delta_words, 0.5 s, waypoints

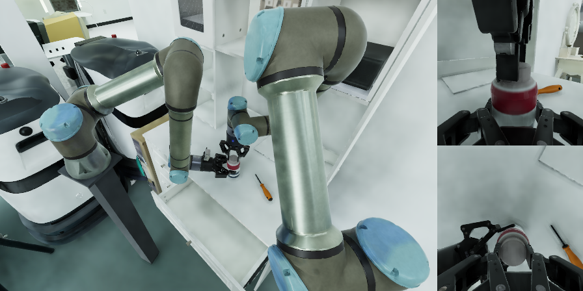R 72 747 682, 1 100 1, 96 0 -30, 44. L 77 815 681, 98 21 2, 2 0 -100, 64. Camera 870, 0 70 72, 100 0 0

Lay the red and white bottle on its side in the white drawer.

R right 0 open 21 L right 0 close 40
